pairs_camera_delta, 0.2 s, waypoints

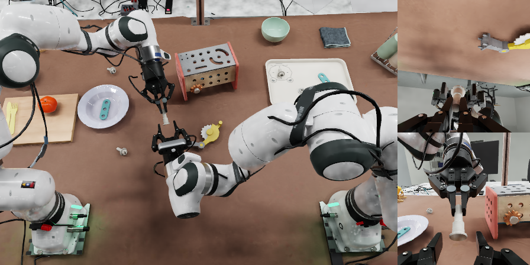R -117 -25 1018, -24 -78 58, 97 -22 11, 52. L -131 -83 1011, 25 97 6, 95 -26 15, 13. Camera 1049, -2 -44 -90

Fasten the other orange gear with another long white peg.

R: position x=-1 y=-1 z=+1 rotation rx=+0.0 ry=+0.6 rz=-1.1 grip=+1 | L: position x=+0 y=-1 z=+0 rotation rx=+0.7 ry=-0.4 rz=-0.2 grip=-12
